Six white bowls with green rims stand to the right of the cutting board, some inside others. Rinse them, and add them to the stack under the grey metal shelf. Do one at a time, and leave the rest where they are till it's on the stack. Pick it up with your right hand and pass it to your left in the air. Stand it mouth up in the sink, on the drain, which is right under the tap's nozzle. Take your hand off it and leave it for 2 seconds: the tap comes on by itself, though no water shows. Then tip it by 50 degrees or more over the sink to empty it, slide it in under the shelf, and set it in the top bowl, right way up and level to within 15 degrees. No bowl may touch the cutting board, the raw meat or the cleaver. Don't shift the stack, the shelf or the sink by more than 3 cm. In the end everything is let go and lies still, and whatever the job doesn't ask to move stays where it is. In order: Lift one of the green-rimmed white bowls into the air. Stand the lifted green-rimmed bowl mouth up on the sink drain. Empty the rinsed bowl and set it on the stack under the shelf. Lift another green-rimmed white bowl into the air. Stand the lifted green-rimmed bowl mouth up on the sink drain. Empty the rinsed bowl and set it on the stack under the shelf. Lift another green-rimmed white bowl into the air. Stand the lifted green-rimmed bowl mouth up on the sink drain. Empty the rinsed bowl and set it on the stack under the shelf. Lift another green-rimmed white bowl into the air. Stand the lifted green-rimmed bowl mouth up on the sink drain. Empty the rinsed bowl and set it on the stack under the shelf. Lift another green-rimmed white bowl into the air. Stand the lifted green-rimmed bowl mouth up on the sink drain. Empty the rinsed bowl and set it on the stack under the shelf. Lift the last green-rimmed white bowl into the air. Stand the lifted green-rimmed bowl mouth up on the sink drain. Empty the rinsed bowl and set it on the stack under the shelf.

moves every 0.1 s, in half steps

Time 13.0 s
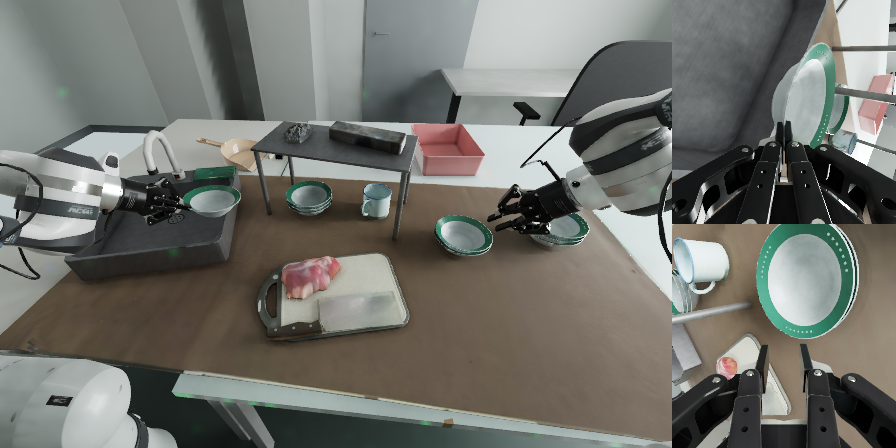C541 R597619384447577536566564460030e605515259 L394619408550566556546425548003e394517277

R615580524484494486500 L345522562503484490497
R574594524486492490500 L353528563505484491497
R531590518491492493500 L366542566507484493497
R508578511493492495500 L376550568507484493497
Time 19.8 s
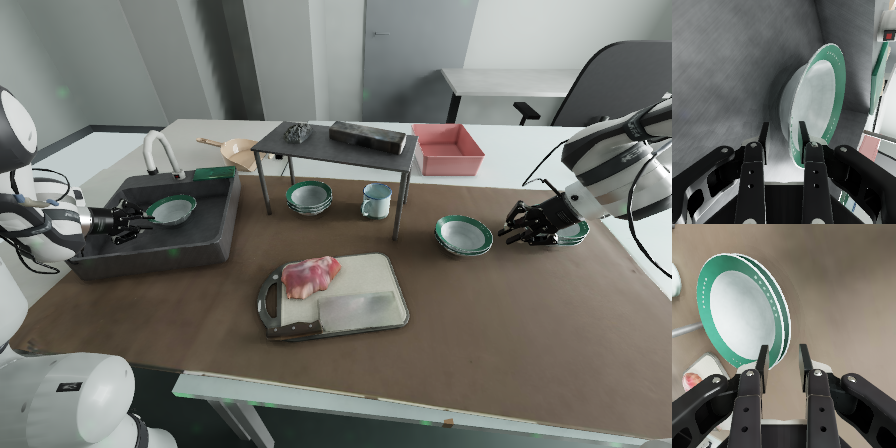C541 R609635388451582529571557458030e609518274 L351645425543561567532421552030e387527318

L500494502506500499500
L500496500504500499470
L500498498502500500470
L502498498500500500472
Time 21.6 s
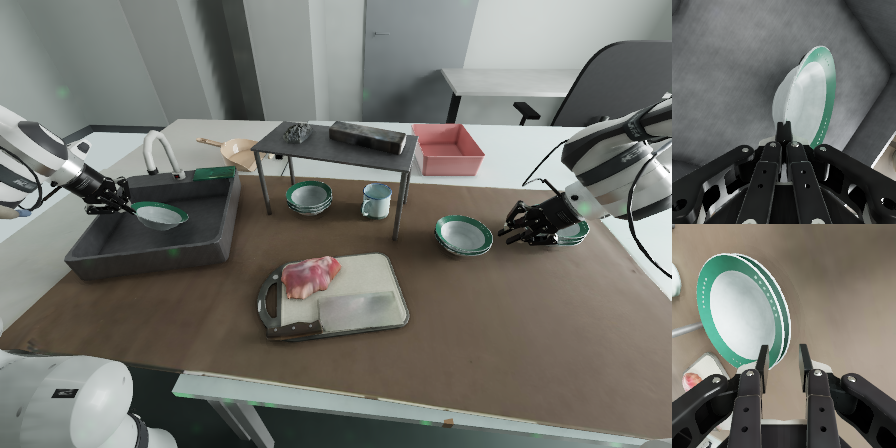C541 R609635388451582529571557458030e609518274 L351626414524593527568464564003e391519301

L492450483458516548497
L491446481458516548497
L489444481458516548497
L488446484464516546497
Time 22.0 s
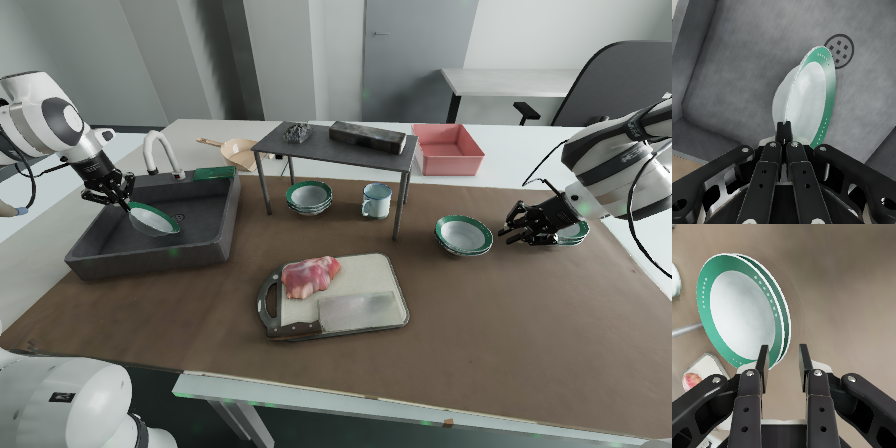C541 R609635388451582529571557458030e609518274 L351620410504600504580494560003e392519301

L484450488468514543497
L483460492475508536497
L481468497480504531497
L480478503487500522497
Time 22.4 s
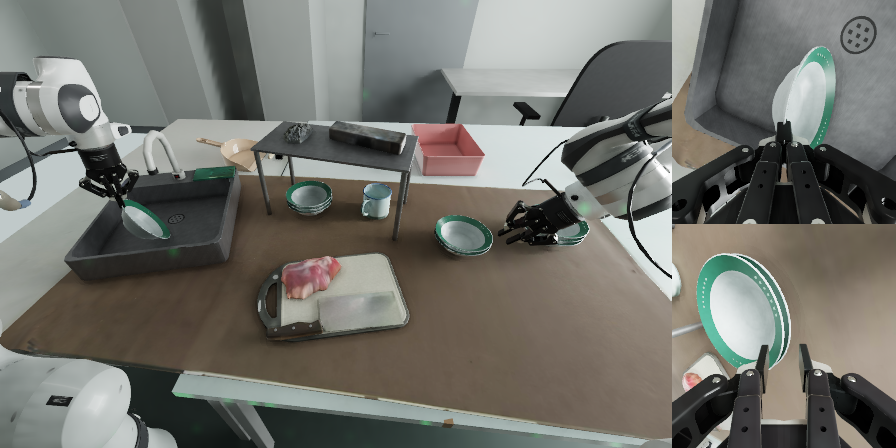C541 R609635388451582529571557458030e609518274 L352616407490599492584512553003e394519302

L479484507492498517497
L479488511496496515497
L479488511498496512497
L488488512501498506497
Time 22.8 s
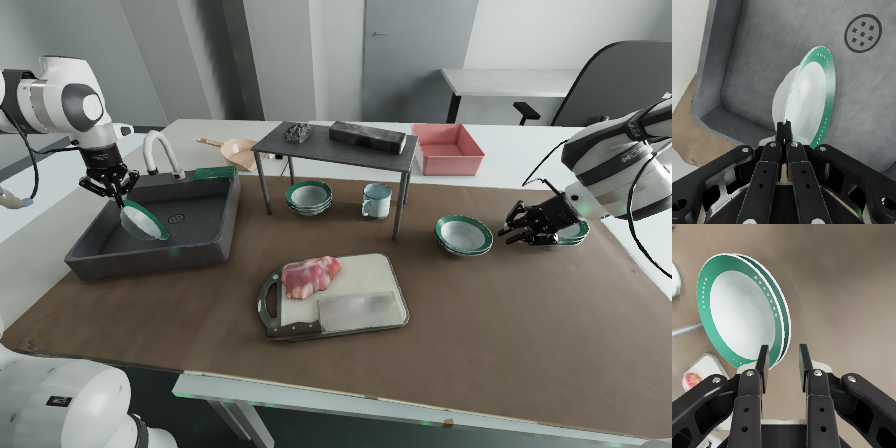C541 R609635388451582529571557458030e609518274 L351616408489599490584515552003e394520303

L494486513504498499497
L508488515512502486497
L523490517518506471497
L535492519526510456497
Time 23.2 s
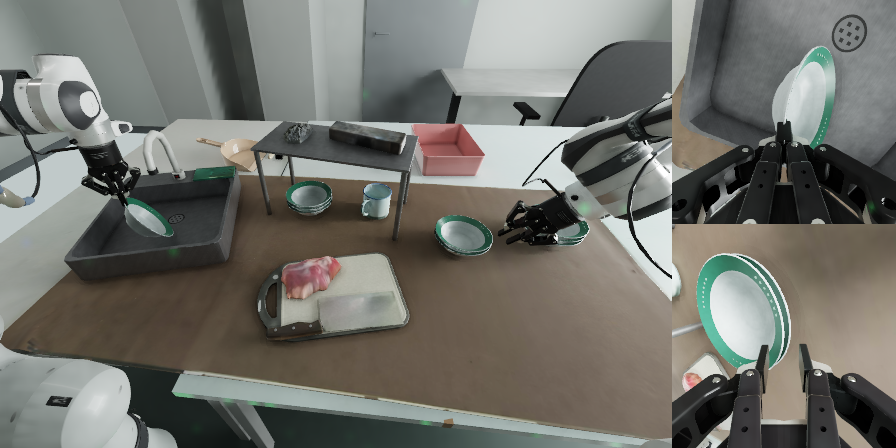C541 R609635388451582529571557458030e609518274 L354615409497600494586506551003e393520303

L539490521533512447497
L543490518536512442497
L544490514538512442497
L550490511538512442497
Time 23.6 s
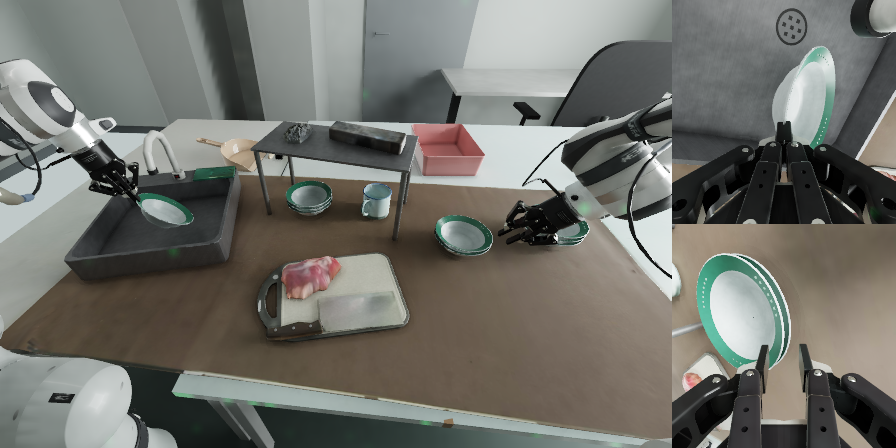C541 R609635388451582529571557458030e609518274 L361615413527596508585472544003e392520302

L556490508538512440497
L567496501536512438497
L574500496532514439497
L595512488530512441497
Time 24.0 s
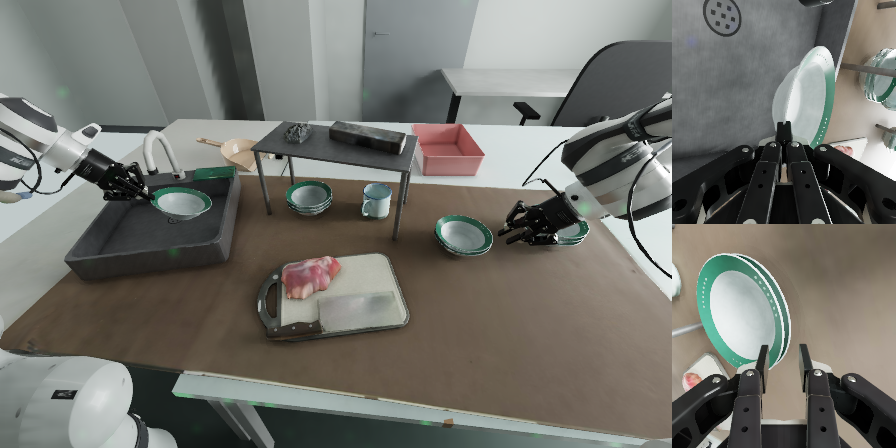C541 R609635388451582529571557458030e609518274 L373615413557579520574439530003e391520302

L615522486526510442497
L641526482522498454497
L659528479516488467497
L673522479510478482497
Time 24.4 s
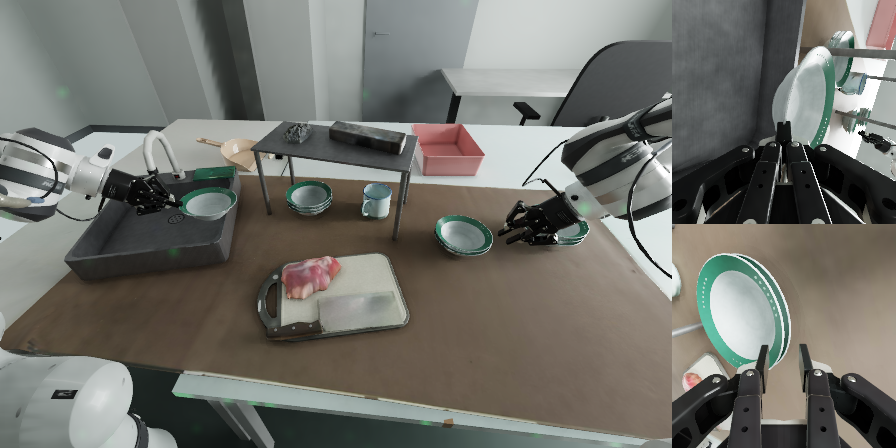C541 R609635388451582529571557458030e609518274 L393620412574562526557421523003e391520302

L682514476509472493497
L683504468506466497497
L678502460504462497497
L658502459502464498497
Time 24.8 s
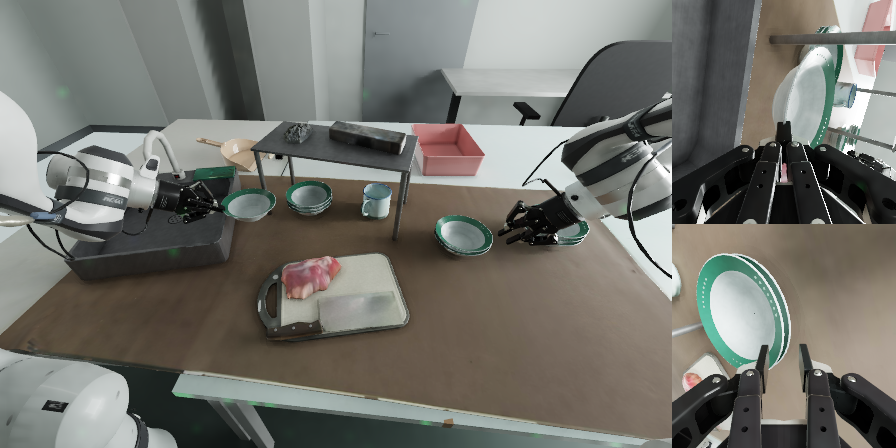C541 R609635388451582529571557458030e609518274 L422624411571559538552419528003e396517292

L640504460500466500497
L601502470498474500497
L572500478498478500497
L533494487500484498497
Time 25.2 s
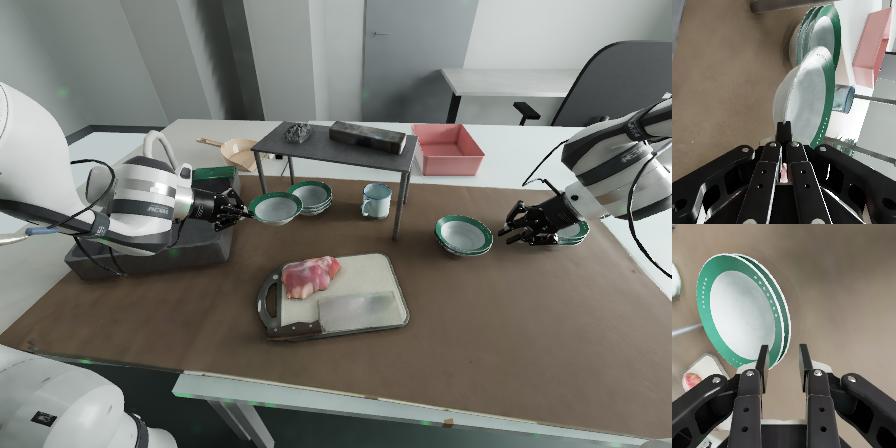C541 R609635388451582529571557458030e609518274 L440626407567559545549420533003e398516287

L507492493500488498497
L495490493500490500497
L491488493502492500497
L491488493502492500497
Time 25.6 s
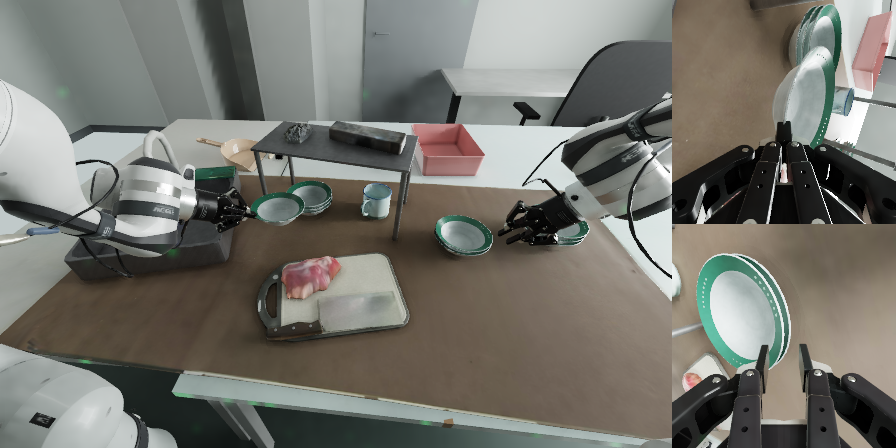C541 R609635388451582529571557458030e609518274 L441626408566559546548420535003e399516286

L493488493502492500497
L495488493
L499490492
L501492494
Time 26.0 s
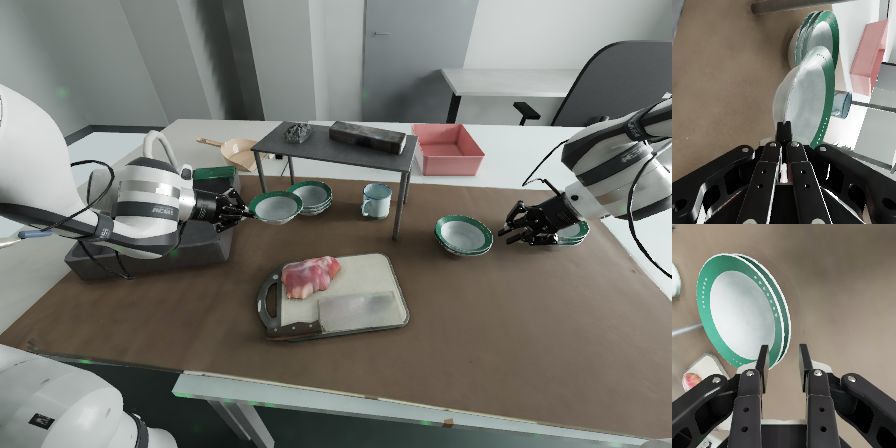C541 R609635388451582529571557458030e609518274 L440625407564559549547419535003e398516284

L502496498
L500500500
L499504504
L499504504
L499504504
L499504504
L499504504
L501504504
L501504504
L503504504
L503504504
R493512505 L511504519
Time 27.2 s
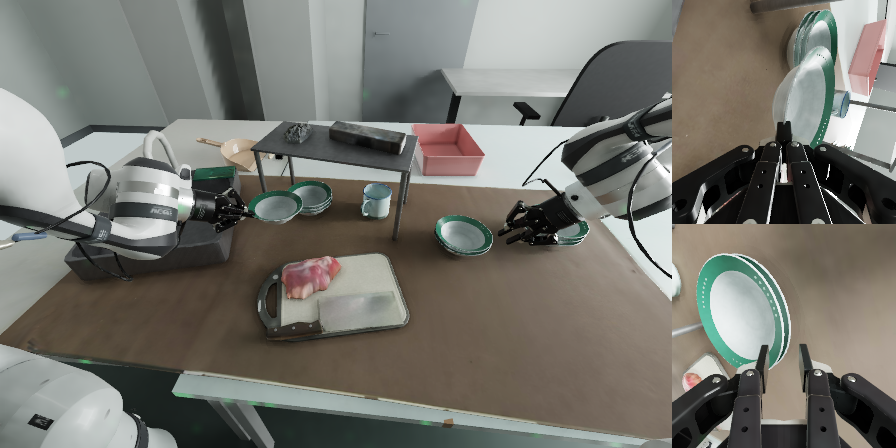C541 R609635388451582529571557458030e609518275 L440625406564559549547419535003e398516284

R486524512500500502500 L521504535500498498497
R478536519 L542504569502496498497
R475548524501502506500 L558508597504494497497
R475546526501502506500 L572514621504494499497
